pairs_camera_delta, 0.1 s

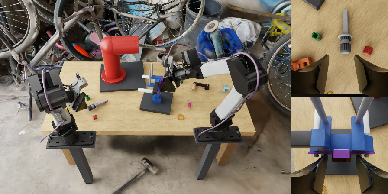R 88 -60 1188, -85 19 49, 21 -73 65, 57. L -313 29 1205, 60 2 80, 64 60 -49, 51. Camera 1402, 0 -66 -75

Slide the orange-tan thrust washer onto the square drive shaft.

R: position x=+0 y=+0 z=+0 rotation rx=+0.1 ry=+0.0 rz=+0.0 grip=-1 | L: position x=+6 y=+3 z=+22 rotation rx=+0.0 ry=-0.7 rz=-0.8 grip=-4
